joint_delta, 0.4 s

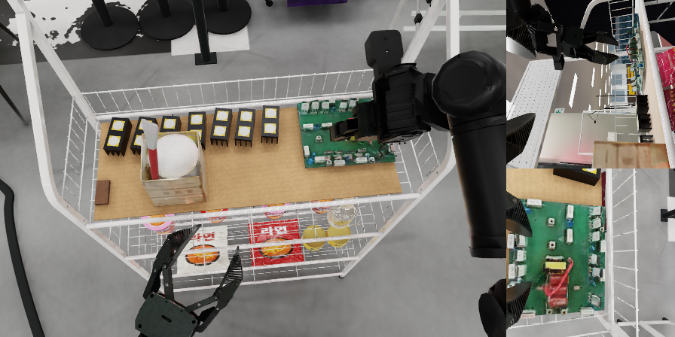R joints -47 -2 3 -60 -45 86 -42, 614 -178 79, 35 -1 -94, -2 -100 0, 57. L joints -41 55 -110 -96 -153 52 -45, 409 98 169, 81 -57 13, 57 82 5, 65. Camera 235 62 775, 42 -4 -91, -9 -100 0

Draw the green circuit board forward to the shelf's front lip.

R484488552562523442562499 L500500500500500500500501
